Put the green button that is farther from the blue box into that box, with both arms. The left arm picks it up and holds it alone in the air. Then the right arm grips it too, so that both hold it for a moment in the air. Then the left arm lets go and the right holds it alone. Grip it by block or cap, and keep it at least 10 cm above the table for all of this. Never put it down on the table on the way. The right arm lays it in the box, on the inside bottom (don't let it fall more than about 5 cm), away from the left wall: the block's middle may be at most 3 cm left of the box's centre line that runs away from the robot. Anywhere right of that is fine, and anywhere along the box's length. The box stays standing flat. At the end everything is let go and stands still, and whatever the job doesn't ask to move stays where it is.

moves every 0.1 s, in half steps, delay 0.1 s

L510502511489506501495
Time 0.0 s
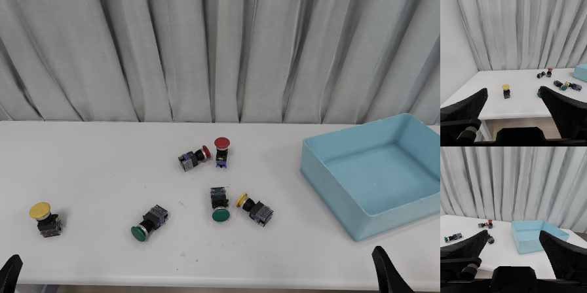C542 R561588301488503599599494512101 L421595301502516599600500498101

L521502522477510502495
L538500539462518505493
L549484552455522507495
L558484564450524510493
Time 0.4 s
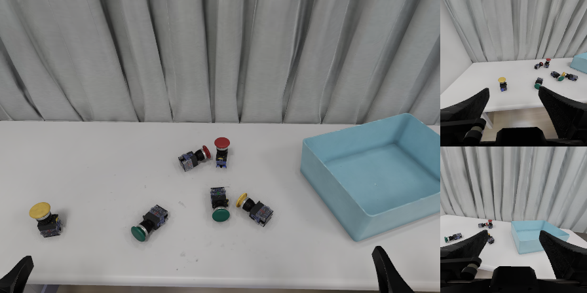C542 R561588301488503599599494512101 L424599304508534594600500492093

L565492570445524513495
L569506576440524516493
L574514581440524518495
L581520587441526520493
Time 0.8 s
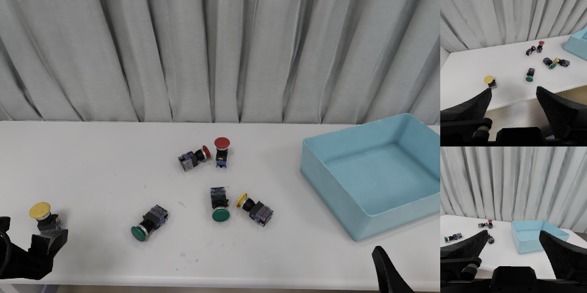C542 R561588301488503599599494512101 L434599316516564575597503477084

L589526589441526520495
L591534589443528522493
L591540587443528522495
L588550583445528523493
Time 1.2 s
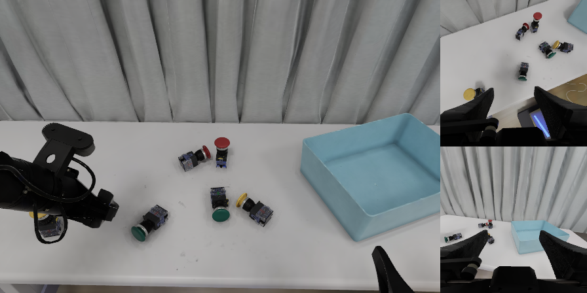C542 R561588301488503599599495512101 L449607334515588546592504462076

L584556573447526521495
L561556545454522519493
L541548519461518517495
L518514494475510510500
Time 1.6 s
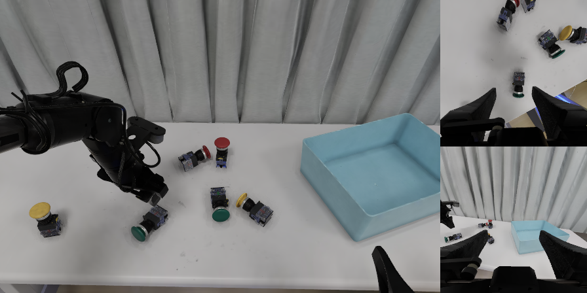C542 R561588301488503599599495512101 L462622349507598518586503448067

L506482483486504505500
L501458480494502500500
L501452480
L500452477
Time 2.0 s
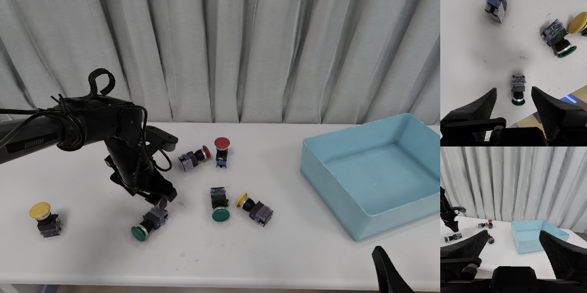C542 R561588301488503599599495512101 L464628351504599510584502446066

L500454477
L499456479
L500466485
L500482492
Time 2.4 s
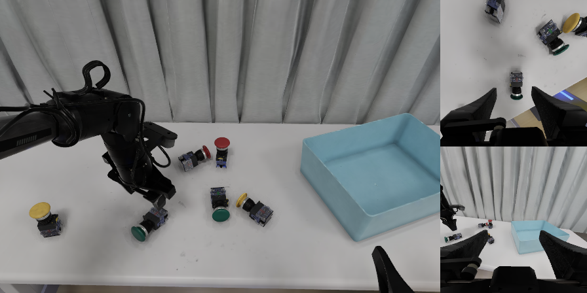C542 R561588301488503599599495512101 L464624349505599509584501445066

L499494496
hold
hold
hold
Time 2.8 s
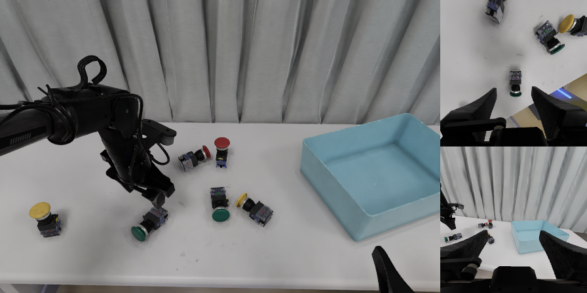C542 R561588301488503599599495512101 L464622348505600509584501445066

L508520502495502503500
L515540506490502506500
L515570506483504510500
L510594501476506514500
L502594499481504512500
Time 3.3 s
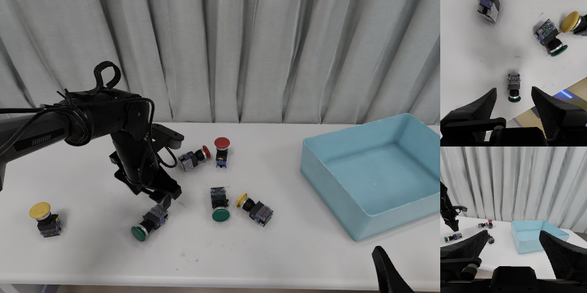C542 R561588301488503599599495512101 L466628349503600504583500444066

L497584495487502509500
L495564497495500505500
L496554499
L494538499499500504460
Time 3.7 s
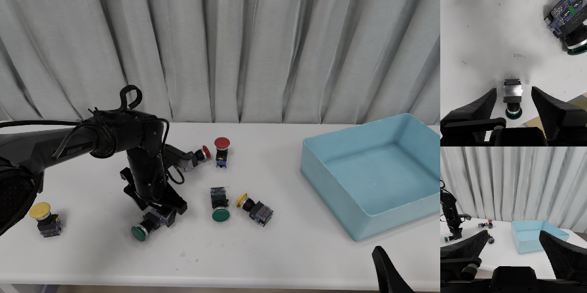C542 R561588301488503599599495512101 L467639349499600497582499443066

L495526497499500504460
L493518494499500504460
L493516494499502504466
L493516494499500504466
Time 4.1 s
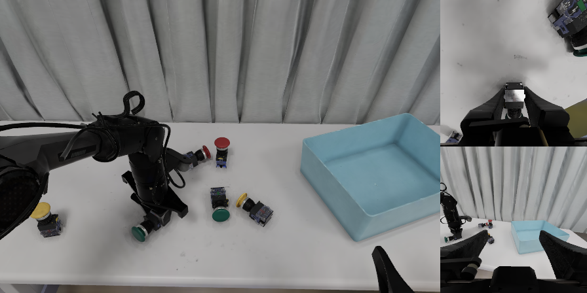C542 R561588301488503599599495512101 L467642349499600497582499443034

L493516494499500504466
R486496507491494504500 L493486494
R472492511481486510500 L495456495
R449480520464478518491 L495414495500490484490
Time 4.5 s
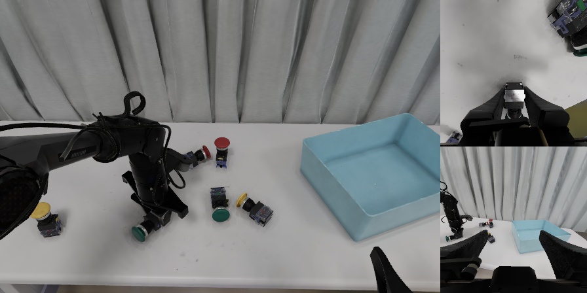C542 R560590301486506599599496514101 L467641349499600498582500443034

R435458527454474525491 L500372500503480466490
R423448534449474530491 L508360502501468447490
R416450536446476534495 L506374500496462437490
R410452539443476535494 L510392492493460432490
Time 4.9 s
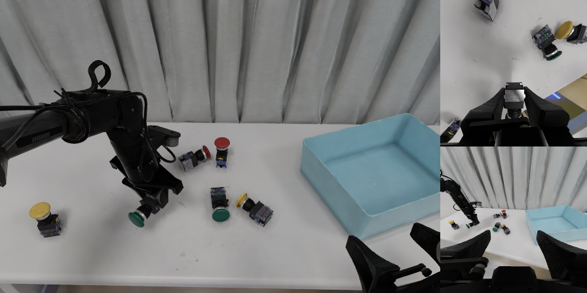C542 R549587305470530591595514526090 L468625349517599500587486452034

R403454539443476537500 L518398492494460428490
R397454540445472537493 L531398491498458427490
R393454540446470540495 L540396496501458426490
R391458538448468540494 L553398495503456424490
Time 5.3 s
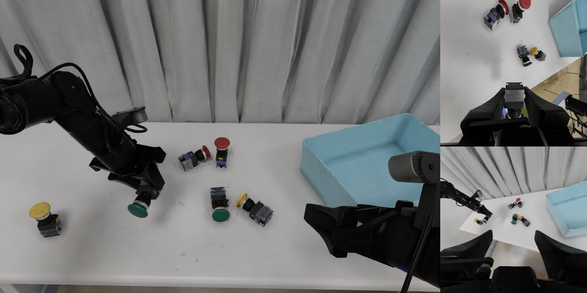C542 R534583311452551571586542528082 L469612346549587503585453474034

R388462533450466543495 L559400495503454422490
R390470527451464545493 L568406491502454422490
R389472521453462548495 L575408490502454422490
R402474512460464543494 L580416487502462435490
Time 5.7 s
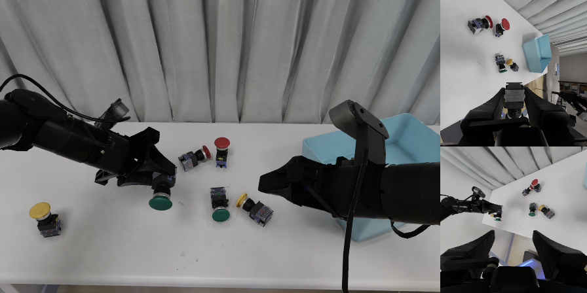C542 R519583319433559546573565521073 L477601342574564519566425494034

R413474502465466539495 L585422483503472449490
R438466490480474530500 L561438489503484466490
R458456479492478523500 L533454498502492476490
R470448474499482518500 L515464504500498484490
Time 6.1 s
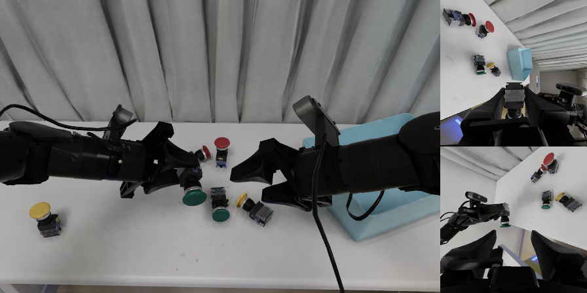C542 R510587324424558530563577512068 L488594339581549532551414501034

R472446472501482519500 L511468505500500485490
R472448472502484517500 L511468505500500485490
R474448471502484517500 L511468505502500486490
R478458474502486515500 L512472503501502488490
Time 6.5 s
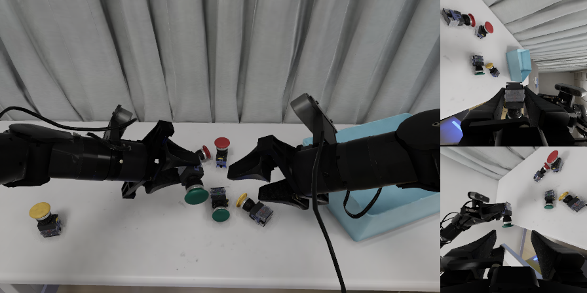C542 R508585324422556528561578513068 L488594339582547534549413503034

R484468475501488511500 L510476501502504490490
R489480479500490506500 L506484500501504494490
R495490486499494504500 L502492500
R498496491
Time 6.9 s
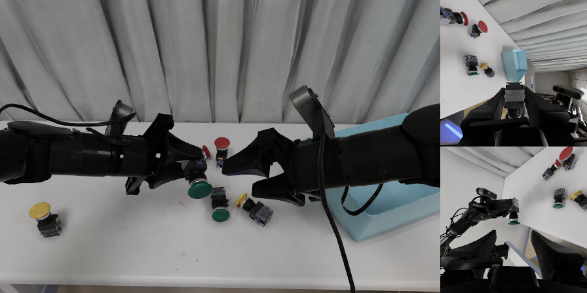C542 R506581322418551525556581517068 L490590340584543533545411501034

hold
hold
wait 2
R484512504502498499500
R469524507507496498500
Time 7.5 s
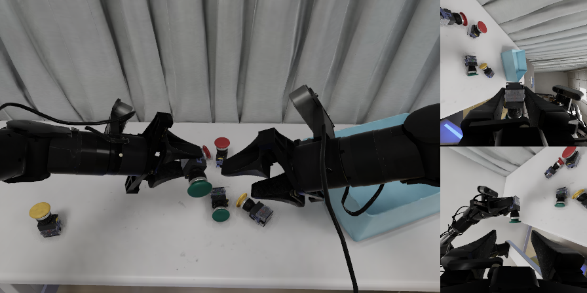C542 R506581321417551524555582518068 L490590340584543533545411501034

R451538512514492495500
R440550518516492494500
R442554518510496494500
R448550518503500495500
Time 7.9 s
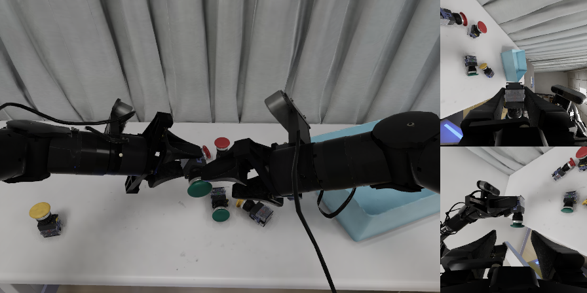C542 R498584323416549524555579527068 L490590340584543533545411501034

R457540514
R464532511
R478518507503500497460
R489508503503498497460
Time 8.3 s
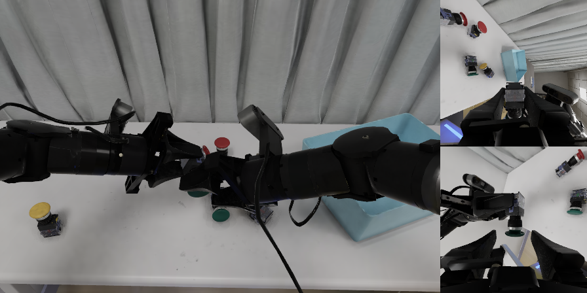C542 R491591324417551524556579526061 L490590340584543533545411501034

R494502500503498497460
R496500499502498499463
R496500499502498499464
R496502499502498499464
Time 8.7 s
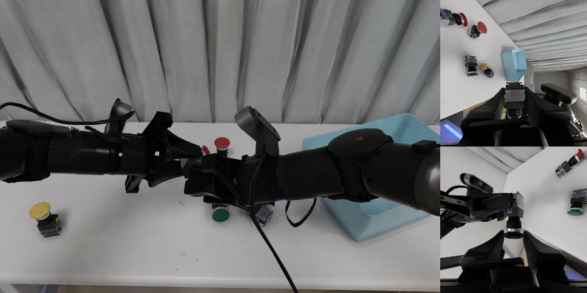C542 R491591325417551524556579526037 L490590340584543533545411501034

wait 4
L500500498500500500520
L498500500500500500520
L498500500500500500516
hold
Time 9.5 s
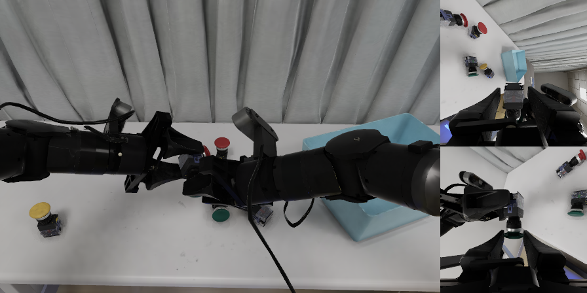C542 R490592325418551524556578528037 L489590340584543533545411501052

L486494492
L473488485
R526498513495510495490 L453478473500494500500
R551500526492520492490 L437472465500486500500
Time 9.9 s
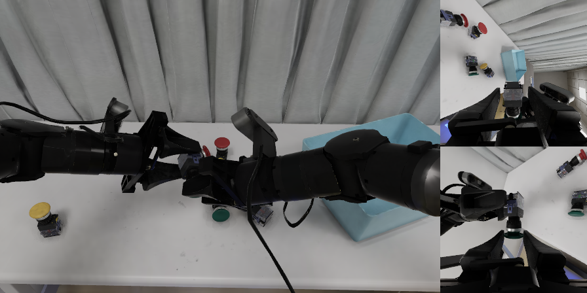C542 R490592325418552524557578527037 L487589339584542533544410501052

R593502547486540484490 L432470458498472501500
R624502563483554477490 L431472453498462501500
R641504571480564472490 L442482460498462501500
R648506575480568472490 L448492470498466501500
